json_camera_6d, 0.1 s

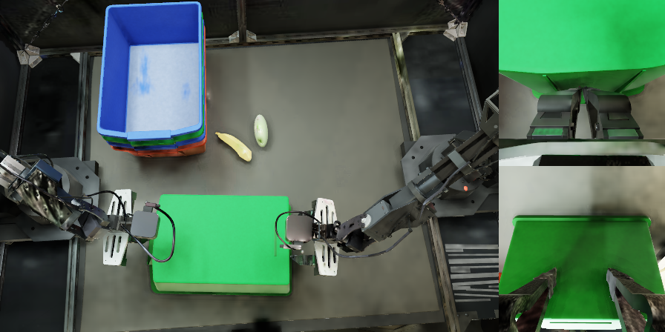R 98 166 952, -58 24 78, -2 95 -30, 54. L -219 149 966, 47 30 83, -7 95 -30, 0. Camera 1061, -1 -31 -95
{"right": {"position": [0.098, 0.166, 0.952], "rotation": [0.816, 0.193, 0.545, -0.022, 0.952, -0.304], "gripper": 0.054}, "left": {"position": [-0.219, 0.149, 0.966], "rotation": [0.881, -0.084, -0.466, -0.070, 0.950, -0.303], "gripper": 0.000}}

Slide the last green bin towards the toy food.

{"right": {"position": [0.127, 0.160, 0.957], "rotation": [0.824, 0.228, 0.520, -0.082, 0.954, -0.288], "gripper": 0.054}, "left": {"position": [-0.182, 0.139, 0.959], "rotation": [0.865, -0.082, -0.494, -0.099, 0.939, -0.330], "gripper": 0.000}}
